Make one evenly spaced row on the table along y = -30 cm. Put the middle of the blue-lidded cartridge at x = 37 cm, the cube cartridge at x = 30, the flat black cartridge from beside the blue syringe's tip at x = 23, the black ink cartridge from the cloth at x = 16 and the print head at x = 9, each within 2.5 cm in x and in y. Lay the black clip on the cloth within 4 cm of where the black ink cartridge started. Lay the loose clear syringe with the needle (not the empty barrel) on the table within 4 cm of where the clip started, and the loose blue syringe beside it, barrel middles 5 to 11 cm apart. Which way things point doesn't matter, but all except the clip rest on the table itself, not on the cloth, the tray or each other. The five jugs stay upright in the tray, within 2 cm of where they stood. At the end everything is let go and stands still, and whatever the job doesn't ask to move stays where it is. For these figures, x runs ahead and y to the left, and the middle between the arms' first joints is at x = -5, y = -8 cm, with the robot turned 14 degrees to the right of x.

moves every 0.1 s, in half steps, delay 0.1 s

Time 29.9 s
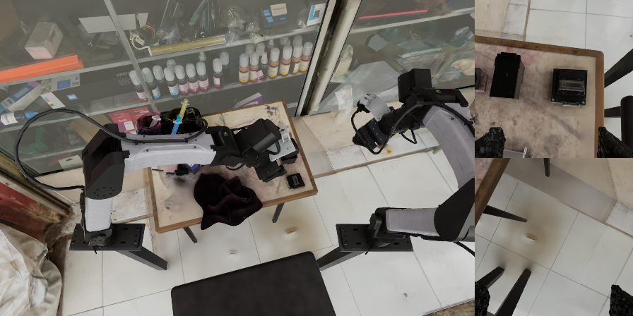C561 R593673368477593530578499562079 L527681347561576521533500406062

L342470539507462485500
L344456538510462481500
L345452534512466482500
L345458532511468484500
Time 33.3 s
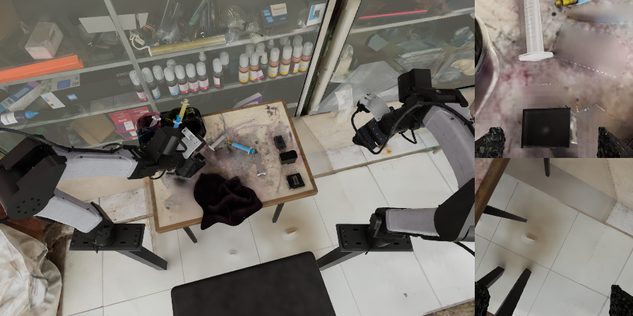C561 R593673368477593530578499562079 L466702364549575544567500426062

L508522501497496504500
L507514503
L507510503
L508510501
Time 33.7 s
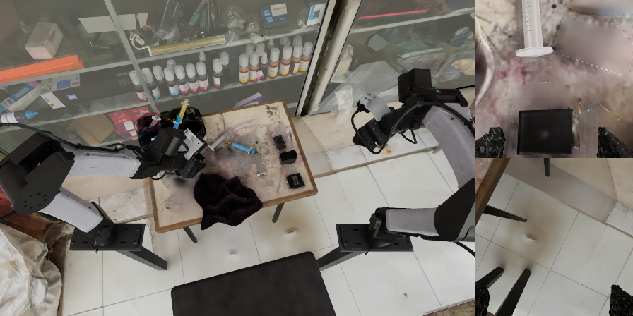C561 R593673368477593530578499562079 L467704364549576544567500426062

L506512501
L506512501
L506508501
L506500503
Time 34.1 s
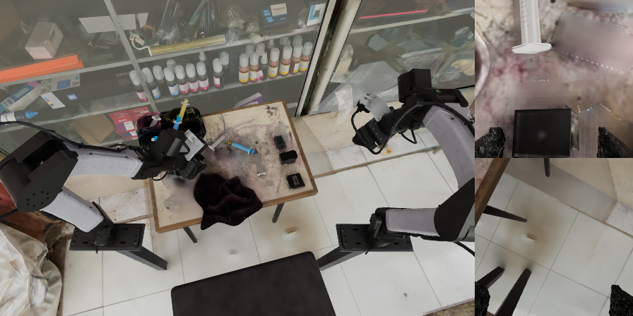C561 R593673368477593530578499562079 L467706364547577543567500426062

L505494505
L503496505
hold
hold
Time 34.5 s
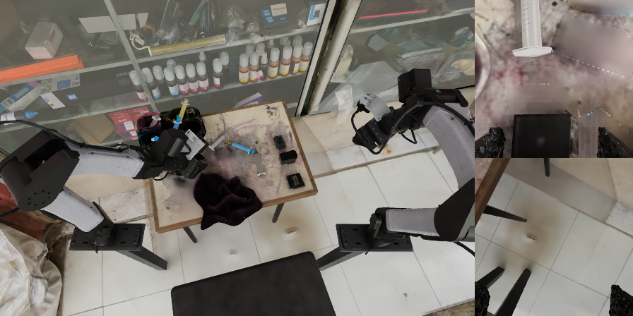C561 R593673368477593530578499562079 L468706365547576544568500427062

hold
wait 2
L500500500500500500465
L500500500500500500465
L500500500500500500481
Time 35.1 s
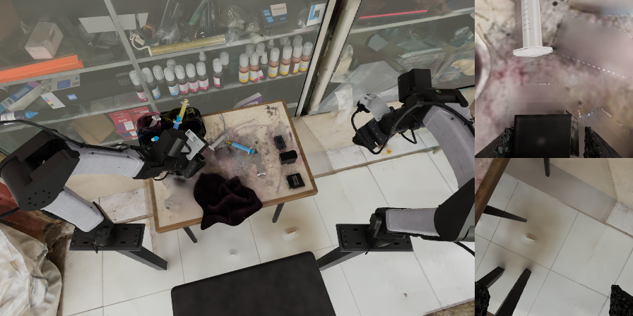C561 R593673368477593530578499562079 L468706365547576544568500427045

L499504496498502502487
L499502496498502502487
L498502498500502502487
L492474490
L485446483497502504490
L492422486498506502490
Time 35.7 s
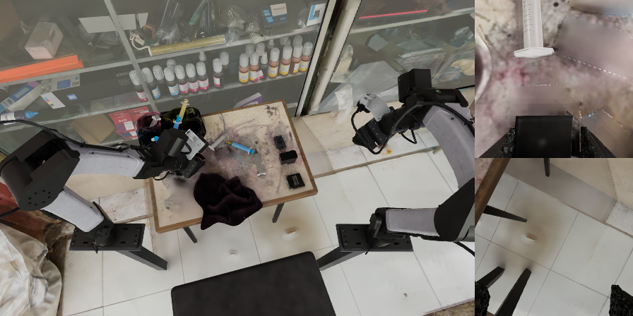C561 R593673368477593530578499562079 L467705364546577544568501427040

L503408494500510500490
L546418515502518498490
L578436527502526498490
L613466540502534500490
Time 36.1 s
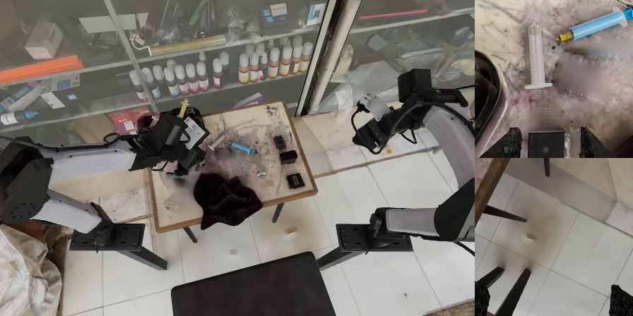C561 R593673368477593530578499562079 L470692367549574546567501426040

L630498543499542504490
L631520539494546509490
L627524538492548511490
L625520538492548511490
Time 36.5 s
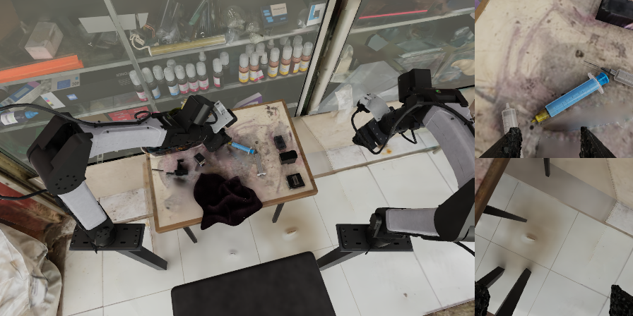C561 R593673368477593530578499562079 L491688377556573539555502417040

L622520535490548512490
L620524535490544512490
L618528534488540512490
L604540534492534509490
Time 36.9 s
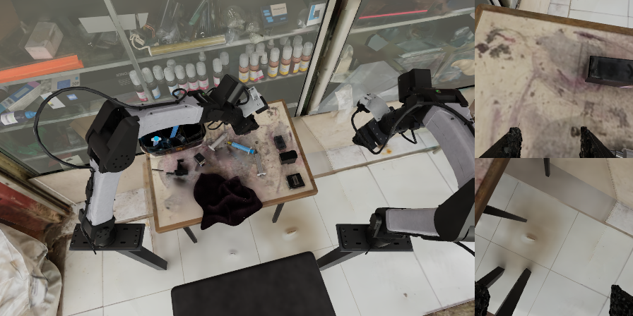C561 R593673368477593530578499562079 L517688392562574527537503407040

L590554529495528505490
L549574511495520505490
L524586501495514505490
L501584486490510508490
